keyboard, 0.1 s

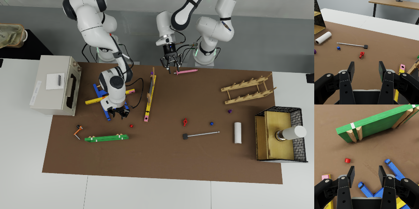R -245 1285 283, -12 94 -31, -96 -4 27, 51. L 100 1180 540, 21 43 -88, -96 -6 -26, 51. Camera 1449, 0 96 27, 100 0 0

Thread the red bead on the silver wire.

R> d8 f11 s2 k1 e1 x1 L> d10 f5 s10 i1 q2 j1 x1
